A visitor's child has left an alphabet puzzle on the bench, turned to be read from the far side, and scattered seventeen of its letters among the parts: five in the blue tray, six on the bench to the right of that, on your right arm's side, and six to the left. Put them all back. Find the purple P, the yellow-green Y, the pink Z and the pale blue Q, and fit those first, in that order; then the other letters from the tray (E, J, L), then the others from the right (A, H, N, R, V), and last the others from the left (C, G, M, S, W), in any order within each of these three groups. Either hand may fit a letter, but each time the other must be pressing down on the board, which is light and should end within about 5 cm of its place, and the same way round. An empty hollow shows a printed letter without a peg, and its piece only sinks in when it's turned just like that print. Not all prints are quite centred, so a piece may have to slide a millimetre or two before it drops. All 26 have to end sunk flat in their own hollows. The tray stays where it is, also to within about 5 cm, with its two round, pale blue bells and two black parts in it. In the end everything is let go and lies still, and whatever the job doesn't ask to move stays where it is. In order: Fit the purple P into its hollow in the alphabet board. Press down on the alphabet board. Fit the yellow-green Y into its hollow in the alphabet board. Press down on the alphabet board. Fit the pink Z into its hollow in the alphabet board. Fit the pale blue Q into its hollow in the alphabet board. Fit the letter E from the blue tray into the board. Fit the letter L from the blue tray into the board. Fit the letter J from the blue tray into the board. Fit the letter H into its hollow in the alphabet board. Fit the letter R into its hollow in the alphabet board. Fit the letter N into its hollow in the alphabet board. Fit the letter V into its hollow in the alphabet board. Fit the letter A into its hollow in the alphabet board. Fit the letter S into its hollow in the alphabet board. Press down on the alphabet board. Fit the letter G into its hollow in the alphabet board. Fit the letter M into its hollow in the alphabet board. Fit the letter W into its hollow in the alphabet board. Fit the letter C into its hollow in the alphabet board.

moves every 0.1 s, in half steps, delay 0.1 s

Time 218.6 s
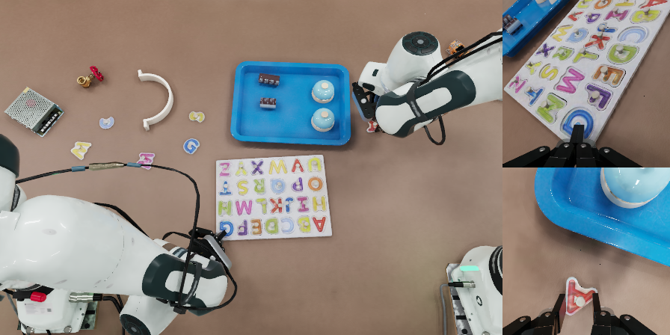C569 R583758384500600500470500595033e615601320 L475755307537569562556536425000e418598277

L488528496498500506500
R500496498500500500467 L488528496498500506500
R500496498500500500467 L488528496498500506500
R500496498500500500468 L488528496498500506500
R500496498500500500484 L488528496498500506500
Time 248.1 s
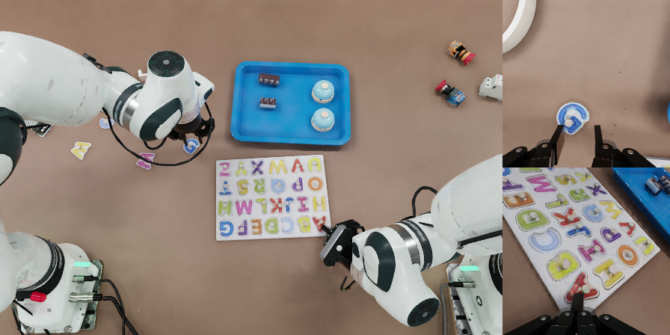C569 R541756310466573560554463576000e599597287 L453749370499600501599500515037e407596308

R508524492 L476510494498470498500
R508524492 L480508494500478500500
R508524492 L482510494500480500500
R508524492 L484510492500478500500
R508524492 L486512490500478500500
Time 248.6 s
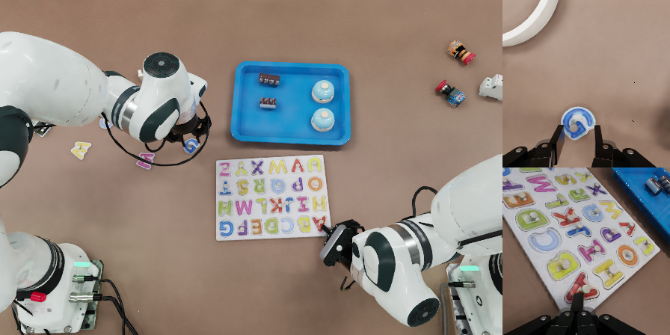C569 R541756310466573560554463576000e599597287 L452752370500600500596500529037e408597309

R508524492 L488508490500482500500
R508524492 L490502490500488500500
R508524492 L492498488498492500500
R508524492 L494494488
R508524492 L494492488
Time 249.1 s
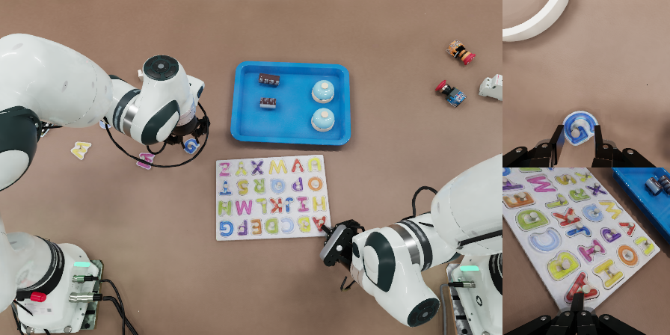C569 R541756310466573560554463576000e599597287 L451754370500600501594500534037e409598310

R508524492 L494492488
R508524492 L494492488
R508524492 L494492488
R508524492 L496492490
R508524492 L498490490
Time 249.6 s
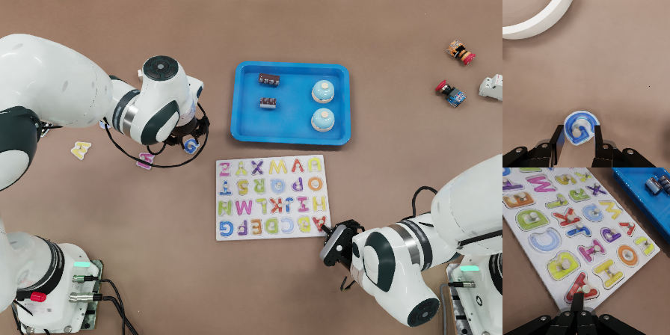C569 R541756310466573560554463576000e599597287 L450754370499600500593501536037e409598310

R508524492 L498490492
R508524492 L500490494
R508524492 L500492496
R508524492 L500496498
R508524492
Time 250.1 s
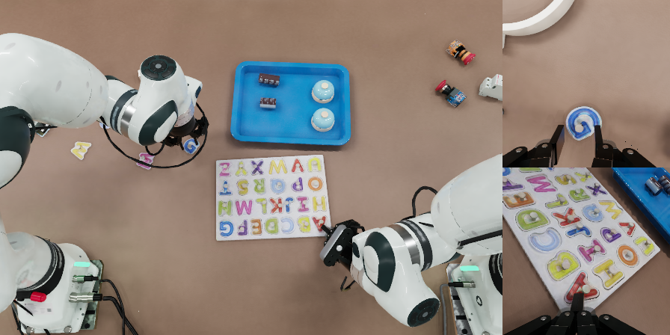C569 R541756310466573560554463576000e599597287 L450752369500600500593500536037e408597309

R508524492
R508524492 L498504502
R508524492 L500504502
R508524492 L500504504
R508524492 L500504504
R508524492 L500504504
R508524492 L500504504
R508524492 L500504504
R508524492 L500514498
R508524492 L498526494
R508524492 L500530494
R508524492 L500532498
R508524492 L502526502
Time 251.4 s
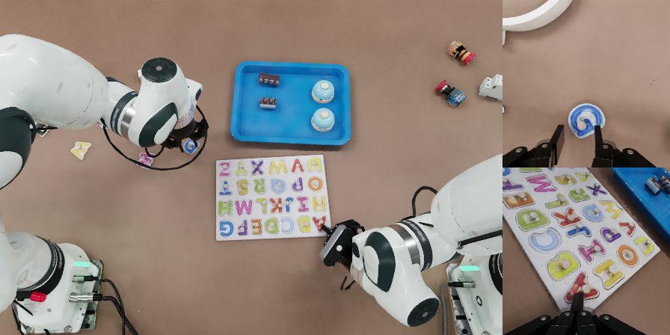C569 R541756310466573560554463576000e599597287 L450755367499600499594501535037e409598309

R508524492 L502520506
R508524492 L504514508
R508524492 L504510508
R508524492 L504508508
R508524492 L504508508
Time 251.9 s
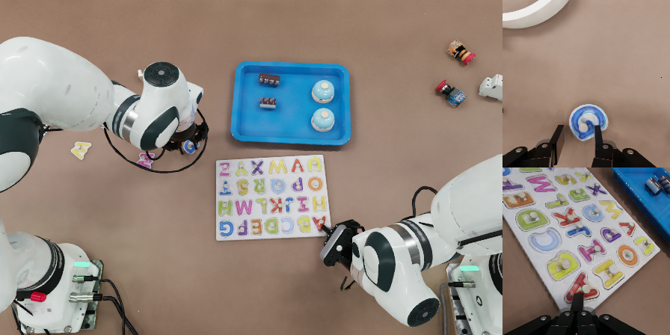C569 R541756310466573560554463576000e599597287 L450756367499600499594502535037e410599310

R508524492 L504508508
R508524492 L502508506
R508524492 L502506504
R508524492 L502502504
R508524492 L504500504
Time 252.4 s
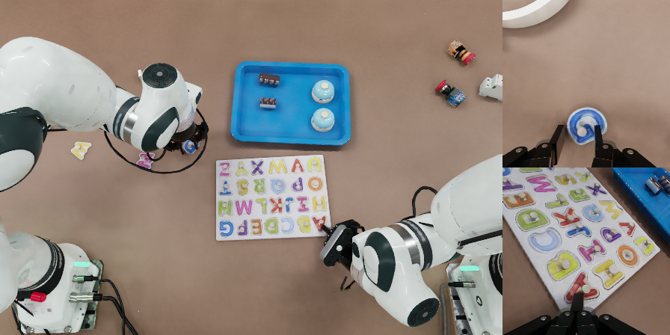C569 R541756310466573560554463576000e599597287 L450757368500600500593500536037e411599311

R508524492 L504498504
R508524492 L504498502500500500464
R508524492 L502500500500500500464
R508524492 L500500498500500500466
R508524492 L498500498500500500483
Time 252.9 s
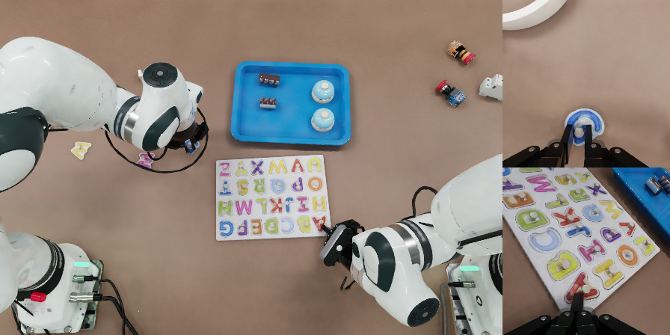C569 R541756310466573560554463576000e599597287 L450757368500600500593500536009e411599311

R508524492 L500482496500516500492
R508524492 L502464496500534500492
R508524492 L508450488500546500492
R508524492 L512436478500554500492
R508524492 L517432464500556500492
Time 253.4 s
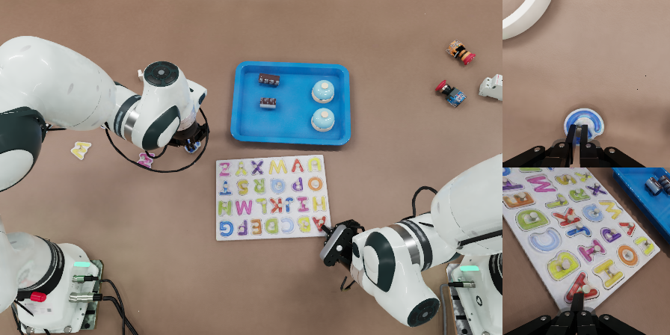C569 R541756310466573560554463576000e599597287 L452754368500600501599500515009e409598309

R508524492 L521434452498556500492
R508524492 L521446440498558500492
R508524492 L521458432500558502492
R508524492 L517468430500558502492
R508524492 L517472428500558502492
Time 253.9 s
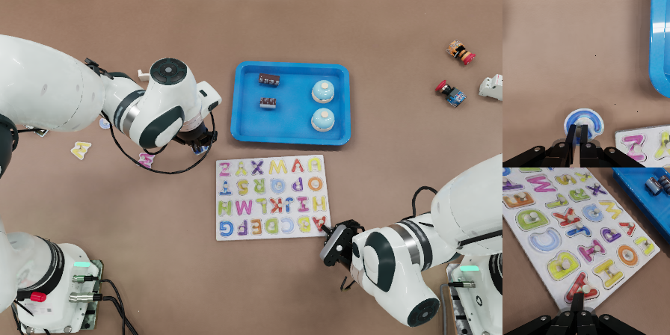C569 R541756310466573560554463576000e599597287 L459748362501600500599499483009e405595306

R508524492 L515476428500558502492
R508524492 L513476430502558502492
R508524492 L511476430502558502492
R508524492 L511478430502558502492
R508524492 L511478430502558500492
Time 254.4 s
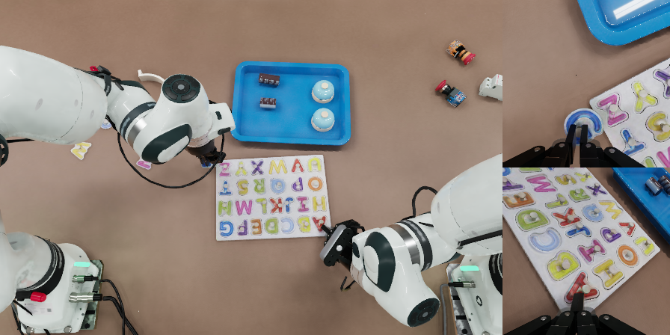C569 R541756310466573560554463576000e599597287 L465747351500600499586499450009e404594303

R508524492 L509480430502558500492
R508524492 L507480432502558500492
R508524492 L507482434504558500492
R508524492 L505482434504558500492
R508524492 L505482434504558500492
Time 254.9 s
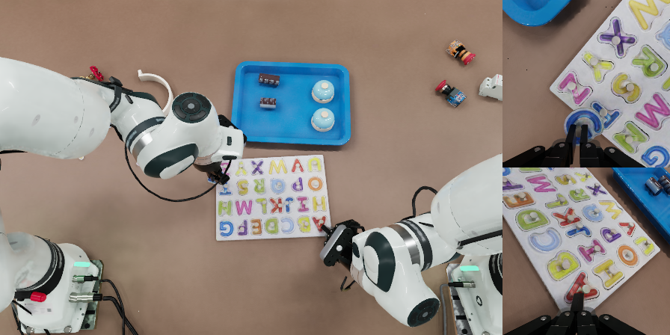C569 R541756310466573560554463576000e599597287 L470747340500600498563499423009e404593301

R508524492 L505482432504560500492
R508524492 L503482434504560500492
R508524492 L503482434504558498492
R508524492 L501482434504558498492
R508524492 L499482434506558498492
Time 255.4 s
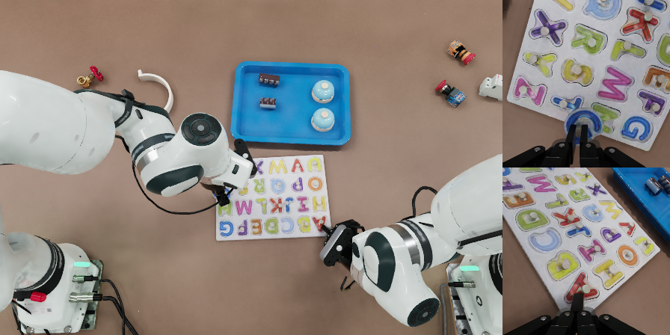C569 R541756310466573560554463576000e599597287 L474747329500600497532498405009e405593298

R508524492 L497482434506558498492
R508524492 L495486436506558498492
R508524492 L495488436506558498492
R508524492 L493498440506558498492
R508524492 L491504446504556498492
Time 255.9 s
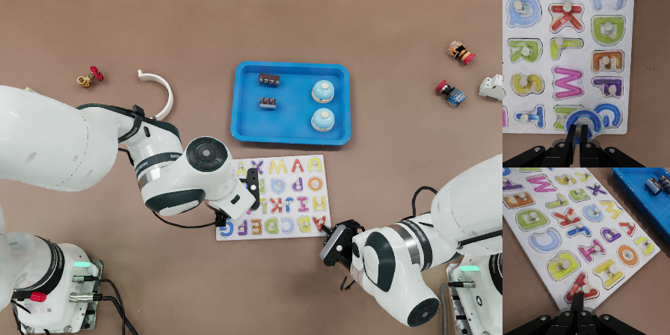C569 R541756310466573560554463576000e599597287 L476747317499600498497498400009e405593296

R508524492 L487504460504542498492
R508524492 L488512474504538498492
R508524492 L488518486506534498492
R508524492 L488522490506532498492
R508524492 L490524490504528500492
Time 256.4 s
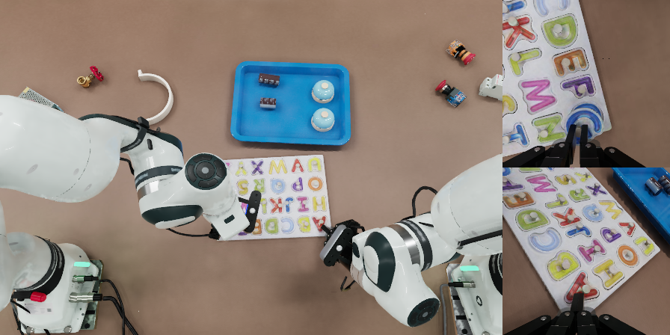C569 R541756310466573560554463576000e599597287 L476749312500600499473499404009e406593295

R508524492 L490520492504522500492
R508524492 L492518494504520500492
R508524492 L494516496504520500492
R508524492 L494518498502520500492
R508524492 L494514498502516500492
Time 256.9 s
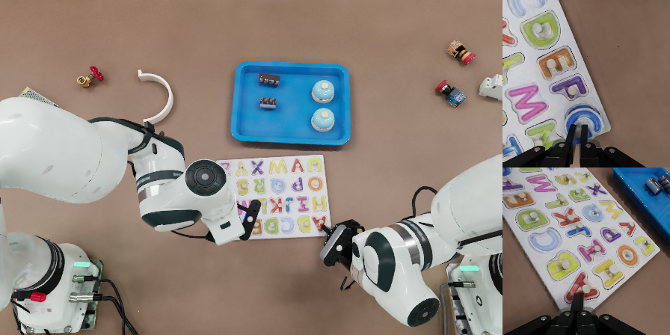C569 R541756310466573560554463576000e599597287 L475753311500600499463499407009e409594296

R508524492 L496510500502512498492
R508524492 L496506500504508498492
R508524492 L496502502504506498492
R508524492 L496500502
R508524492 L494500502
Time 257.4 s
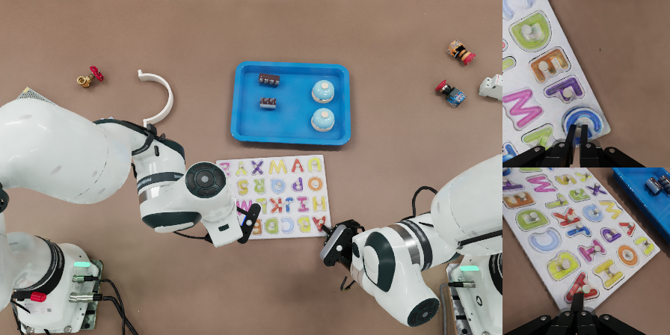C569 R541756310466573560554463576000e599597287 L475754311500600499458499409009e410595297

R508524492 L494500502
R508524492 L492500502
R508524492 L492500502
R508524492 L494498500
R508524492 L496498500
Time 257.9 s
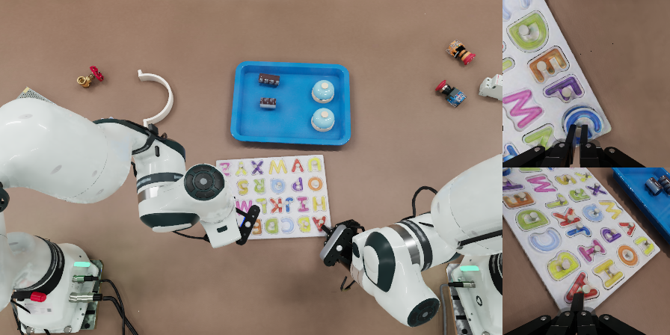C569 R541756310466573560554463576000e599597287 L475755311500600500457500410009e410595297

R508524492
R508524492
R508524492 L500496500
R508524492 L500496500
R508524492 L502498502
R508524492 L502500502
R508524492 L504502502
R508524492 L504506502
R508524492 L504508502
R508524492 L506510502
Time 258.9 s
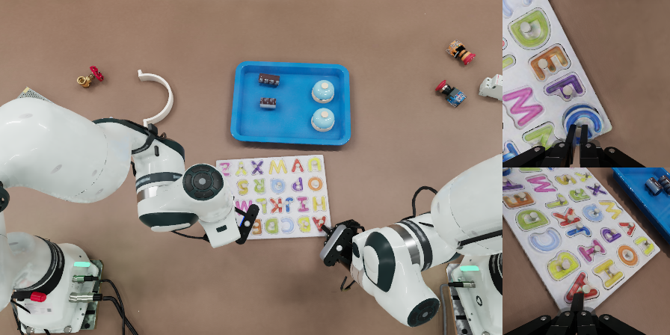C569 R541756310466573560554463576000e599597287 L475755311501600500458501409009e410595297

R508524492 L506510500
R508524492 L508512500
R508524492 L508512500
R508524492 L510512500
R508524492 L510514500
R508524492 L512514500
R508524492 L512514502
R508524492 L514514502
R508524492 L512514502
R508524492 L512516502
R508524492 L512514502
R508524492 L512514500
R508524492 L512512500
R508524492 L512512500
R508524492 L512512500
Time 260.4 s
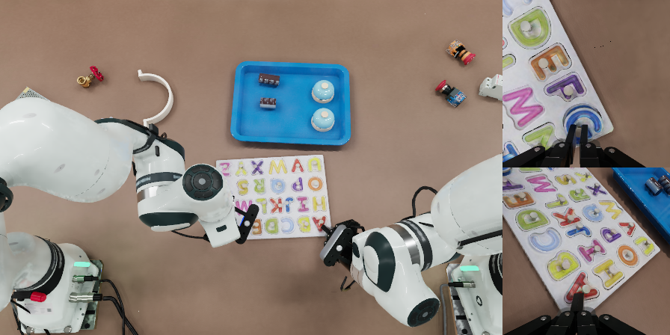C569 R541756310466573560554463576000e599597287 L475756312501600500458501409009e411596297

R508524492 L512510500
R508524492 L508508500
R508524492 L502508498
R508524492 L502508498
R508524492 L502508498
R508524492 L502508498
R508524492 L502508498
R508524492 L502508498
R508524492 L502508498
R508524492 L502508498
R508524492 L502508498
R508524492 L502508498
R508524492 L500492498
R508524492 L500478500
R508524492 L498478498500502502492
R508524492 L494480496
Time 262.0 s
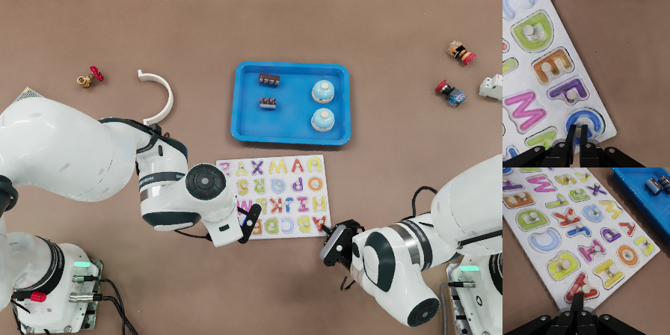C569 R541756310466573560554463576000e599597287 L476756312501600500458501409009e412596298

R508524492 L492482494
R508524492 L488486492
R508524492 L486488492
R508524492 L486490492
R508524492 L486490492
R508524492 L486490492
R508524492 L486490492
R508524492 L486490492
R508524492 L486490492
R508524492 L488490494
R508524492 L490488496
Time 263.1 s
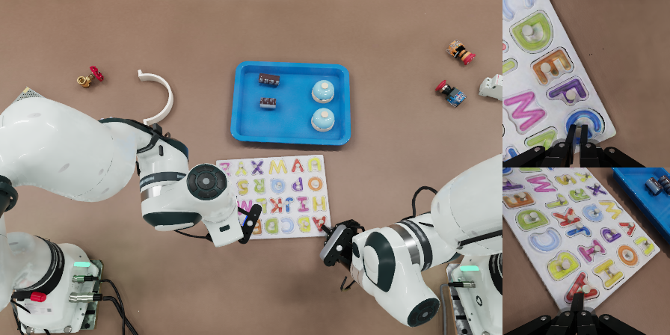C569 R541756310466573560554463576000e599597287 L476756312500600500457500410009e411596297

R508524492 L492488496
R508524492 L494490498
R508524492 L498492500
R508524492 L500496502
R508524492
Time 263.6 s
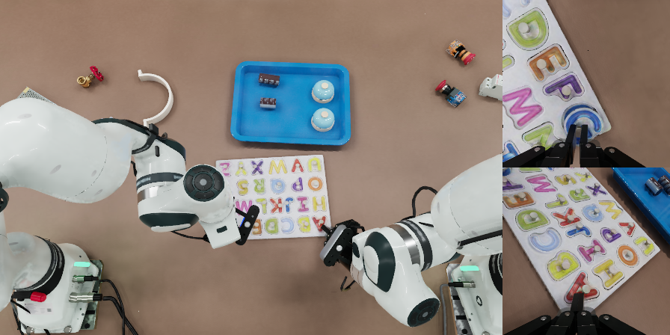C569 R541756310466573560554463576000e599597287 L475754311500600501457501410009e410595297

R508524492
R508524492
R508524492
R508524492
R508524492
R508524492
R508524492
R508524492
R508524492 L502504500500502500492
R508524492 L502506500
R508524492 L504508500
R508524492 L504512500
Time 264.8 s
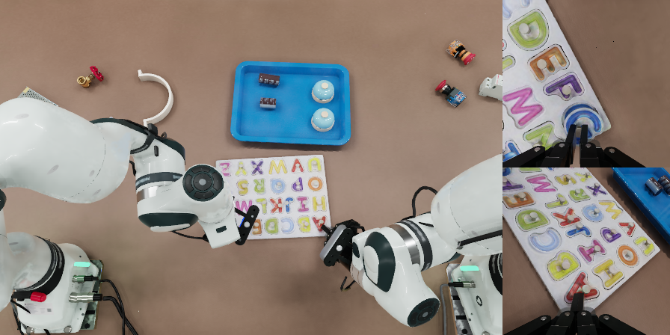C569 R541756310466573560554463576000e599597287 L475754311500600501456501410009e410595297

R508524492 L506514500
R508524492 L508514502
R508524492 L510514502
R508524492 L514512504
R508524492 L516510504
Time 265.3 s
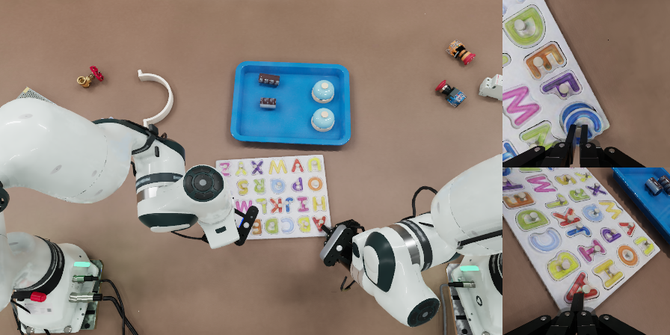C569 R541756310466573560554463576000e599597287 L474755311499600500456500410009e410595297

R508524492 L518510504
R508524492 L518508504
R508524492 L520508504
R508524492 L518508504
R508524492 L518510504
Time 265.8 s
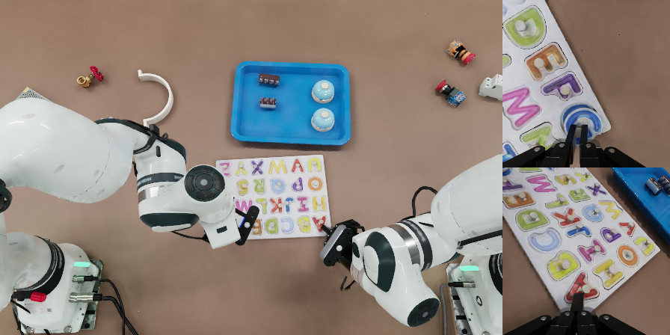C569 R541756310466573560554463576000e599597287 L474755311499600500456500410009e411595297

R508524492 L516512504
R508524492 L514512502
R508524492 L514512502
R508524492 L514510502
R508524492 L514510502
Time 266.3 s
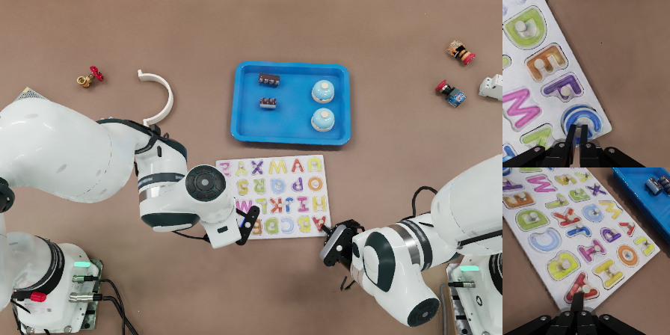C569 R541756310466573560554463576000e599597287 L475756311499600500456500410009e411596297

R508524492 L514510502
R508524492 L514510502
R508524492 L512508502
R508524492 L510508502
R508524492 L506508500
R508524492 L504508500
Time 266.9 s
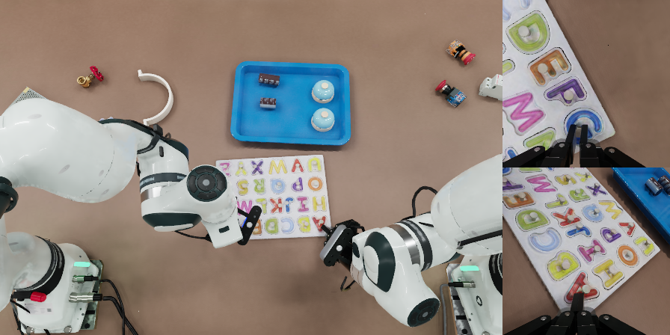C569 R541756310466573560554463576000e599597287 L476756312500600501456501410009e412596297

R508524492 L502506498
R508524492
R508524492
R508524492
R508524492
R508524492
R508524492
R508524492
R508524492
R508524492
R508524492
R508524492 L502500500
R508524492 L500500500
R508524492 L500498500500500500528
R508524490 L500498500500500500528
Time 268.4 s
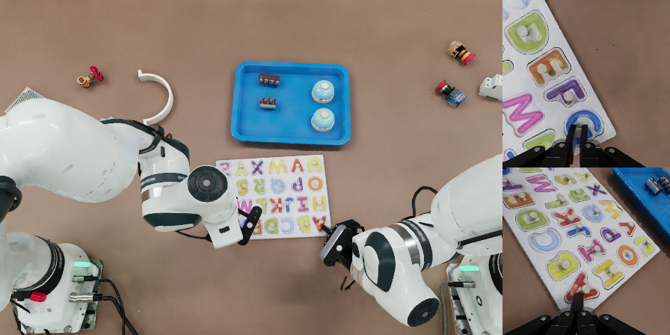C569 R541756310466573560554463576000e599597287 L476757312500600501455501411009e413596298

R508524492 L500486500500500500528
R508524492 L500472500500500500515
R508524492 L498446500
R508524492 L496424500
R508524492 L480418514500502500500
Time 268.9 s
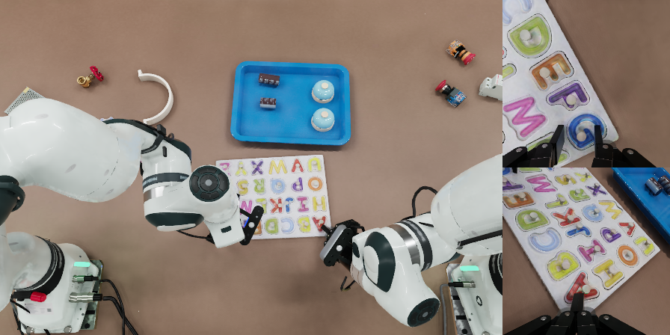C569 R541756310466573560554463576000e599597287 L478756312501600501455501411037e412596298

R508524492 L467414531498504500500
R508524492 L445428553498508500500
R508524492 L427444567498510502500
R508524490 L415458571498512502500
R508524492 L411468569498514502500
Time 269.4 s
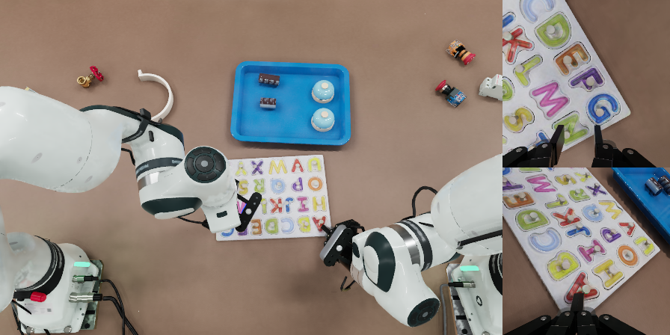C569 R541756310466573560554463576000e599597287 L474748322500600502449502414037e405593297

R508524492 L411470565496514500500
R508524492 L411470561496514500500
R508524492 L411470559498514498500
R508524490 L411470555498514498500
R508524490 L411470551498514498500
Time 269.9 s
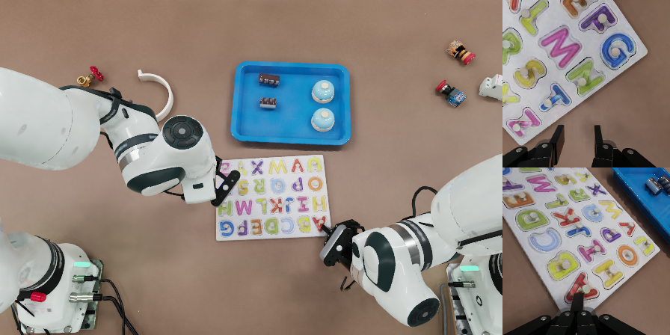C569 R541756310466573560554463576000e599597287 L462748336499600501440500420037e400592300

R508524492 L411470549498514496500
R508524492 L409470548498514496500
R508524492 L409470546498514496500
R508524492 L407472540498514496500
R508524492 L407472538498514494500
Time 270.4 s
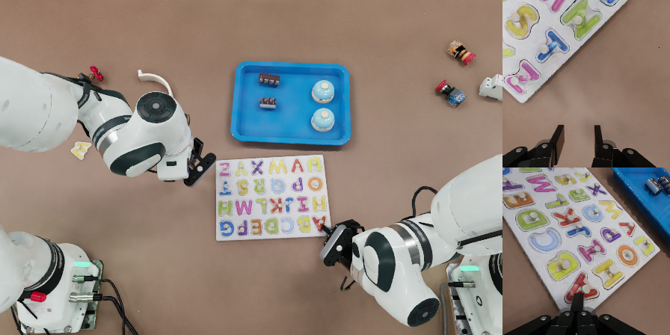C569 R541756310466573560554463576000e599597287 L446748350498600501431499428037e394590302

R508524492 L405474532498514494500
R508524492 L402474528498514494500
R508524492 L402478524498514494500
R508524492 L404480520498514494500
R508524492 L430480505498510494500
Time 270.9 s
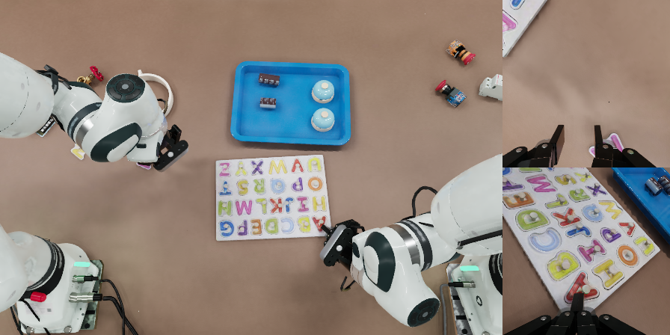C569 R541756310466573560554463576000e599597287 L430748359497600501424498436037e390590304

R508524490 L436484499498506494500
R508524490 L444486495500506494500
R508524492 L444488495500504494500
R508524492 L454488491500502494500
R508524492 L462492489498502494500
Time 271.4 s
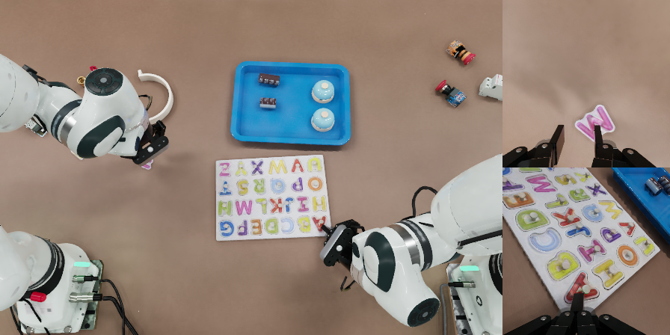C569 R541756310466573560554463576000e599597287 L422750362498600501421499439037e388590305

R508524492 L468496487498502494500
R508524490 L472500486
R508524492 L474504488
R508524492 L476504488
R508524492 L480508486
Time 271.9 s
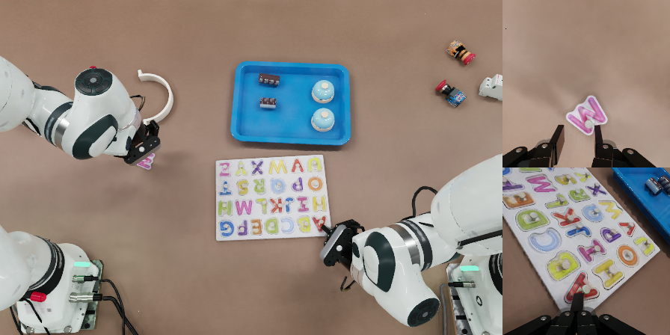C569 R541756310466573560554463576000e599597287 L419751362499600501420500440037e388590306

R508524492 L482510486
R508524490 L484512486
R508524490 L486510486
R508524492 L488504484
R508524492 L492498484
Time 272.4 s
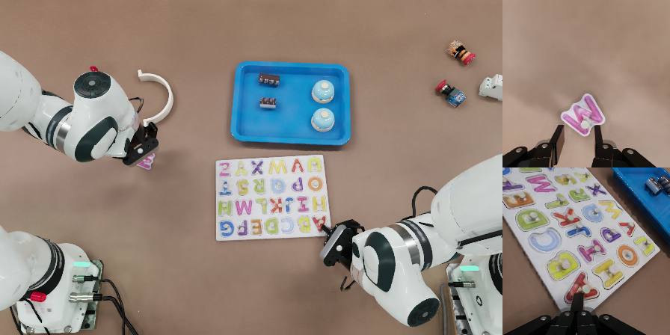C569 R541756310466573560554463576000e599597287 L418754363498600501420499440037e390591308

R508524492 L494494486
R508524490 L496490486
R508524492 L496490486
R508524492 L494490486
R508524490 L494490488
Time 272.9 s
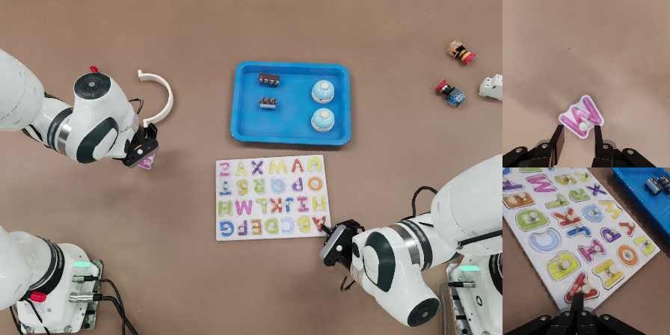C569 R541756310466573560554463576000e599597287 L417754362499600500420499440037e391591309

R508524492 L496488490
R508524490 L500488494
R508524492 L502488496
R508524492 L502492498
R508524492 L502496498
